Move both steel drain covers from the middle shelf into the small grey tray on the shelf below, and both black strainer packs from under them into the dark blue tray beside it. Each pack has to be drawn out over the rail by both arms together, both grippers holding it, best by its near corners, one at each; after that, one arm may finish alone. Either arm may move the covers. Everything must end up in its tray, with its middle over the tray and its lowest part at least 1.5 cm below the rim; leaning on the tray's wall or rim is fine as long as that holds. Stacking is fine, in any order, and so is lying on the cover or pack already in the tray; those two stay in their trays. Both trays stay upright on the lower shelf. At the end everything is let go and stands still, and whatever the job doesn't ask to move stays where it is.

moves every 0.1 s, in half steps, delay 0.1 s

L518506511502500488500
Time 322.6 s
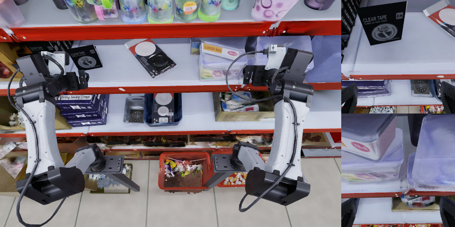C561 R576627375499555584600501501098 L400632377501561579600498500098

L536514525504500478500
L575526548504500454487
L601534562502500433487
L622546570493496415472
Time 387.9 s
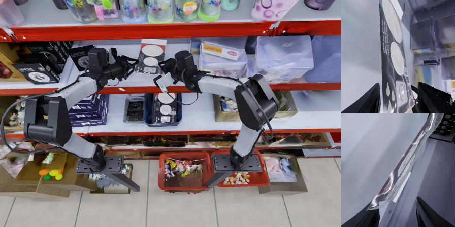C561 R484658406438540567457411513044 L454654409566538565545411506045

R486488359504474513500 L527522381494496487500
R485496369502476511500 L525530393494496491500
R484510394497480506500 L522542421487500496500
R487520414491484503500 L521550441482502501500
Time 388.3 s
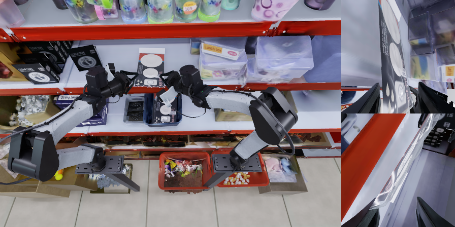C561 R485658388433537564457410507044 L455654390563534570541409507045

R498510441484492511500 L508544465484502499500
R514502458478502520500 L496534477489498496500
R528492458473508538518 L482522475499492492517
R541492454469516547518 L471510470510484490517
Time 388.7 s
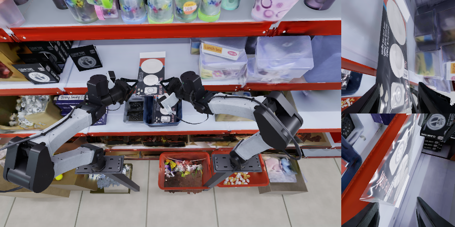C561 R486661383431539561459409511044 L455658385561537570541410511045

R533500461473512536509 L473512479505486493509
R523504476480508521500 L483518493498490498500
R513506486486504510500 L493522505494494501500
R512508488491502506500 L495522505494496501500
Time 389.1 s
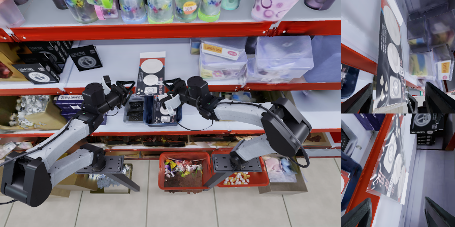C561 R488659378428531561477405521061 L452657381560528575536407506062

R512506488493502505500 L497520504494496501500
R512508488493502503500 L497524504491498503500
R510504492 L497522504493498503500
R507502495 L498514502
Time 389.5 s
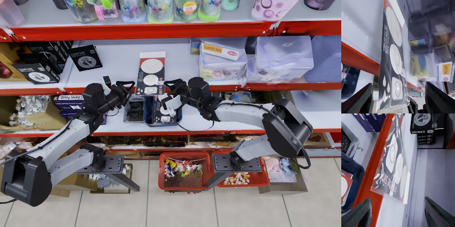C561 R489659377427532561479405524061 L451658381559528576535407507062

R505504497 L498508500
R502504498
hold
hold
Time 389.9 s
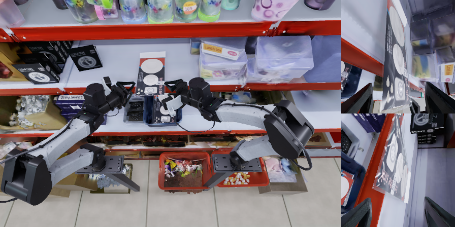C561 R490659377427532561480405525061 L451659381558530576536407509062

hold
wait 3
R502508498502498502500 L499508496495498491500
R502516498503494507500 L497516493491496482500
R503524496504490513500 L496522489487494469500
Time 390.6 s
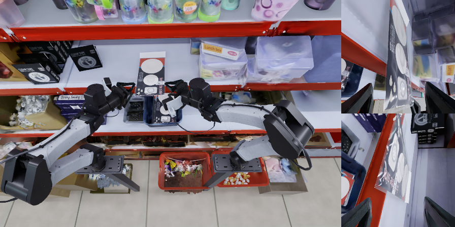C561 R490660377427531561481405524061 L451661381558530575535407511062

R501536494504486513500 L494522487487494461500
R499552492498486510500 L493524484483494458500
R498554489496484509500 L495526483481496460500
R489540494497488508500 L506516489484498467500
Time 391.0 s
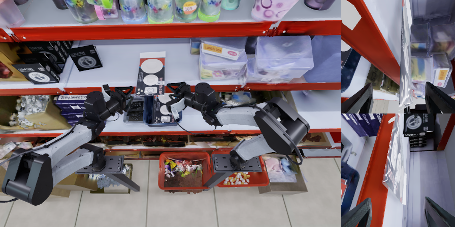C561 R492662377422521559488402519061 L450665379559525577521403516062

R482532497495490503500 L515508495488500476500
R467524502494494501500 L530500503493500484500
R456516508 L541498509495500491500
R446506517 L546496516499498494500
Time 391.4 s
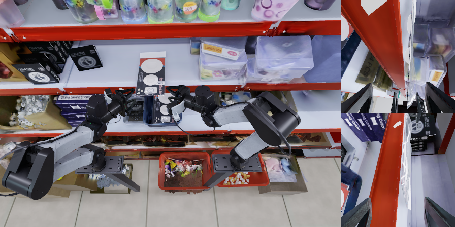C561 R490668376419520555490403520061 L452669378562523575508403523062

R437490523 L546486524503496494500
R449488522504502503487 L534478524505496495487
R464490518504502503487 L522468524507494495487
R477490514504504503475 L513464521507496495475
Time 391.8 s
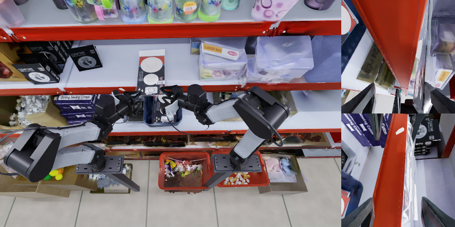C561 R483668378418521553489403521052 L459672378562525574508404526053

R482492511502502502481 L509468518507496495481
R484492509502502502491 L507472516505498495491
R484492509 L508474514505498495500
R484492509 L508474512505500495500
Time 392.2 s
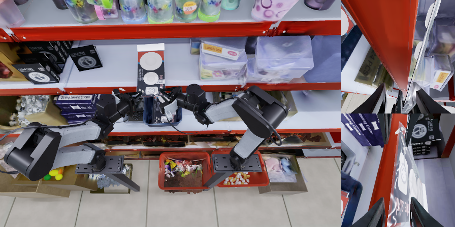C561 R483668378418521553489403521031 L459671379561525575508404525032

R484492509 L506474511505500495500
R489494506502502502484 L506476509505500497484
R493498503502502500484 L505484507503500496484
R497500504502502500493 L502494502502500498492
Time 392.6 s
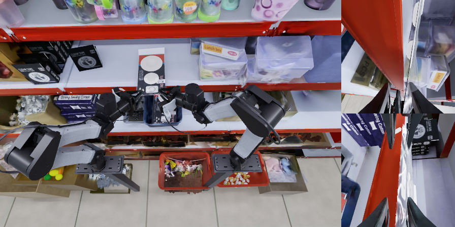C561 R481667379418519554490403520020 L460668381561522576506403523020

L501504496
L501504496
L501504496
R498502498502500502493 L501504496502502498493
